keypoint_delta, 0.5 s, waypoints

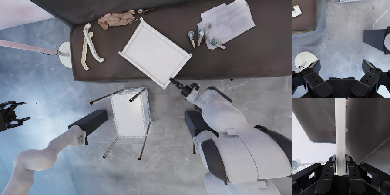R 59 795 -52, -80 10 59, 4 99 -11, 17. L -823 466 -225, 0 100 1, 2 1 -100, 85. Camera 882, -16 96 -23, 99 17 0

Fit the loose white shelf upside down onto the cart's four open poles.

R429255572520625476533587469
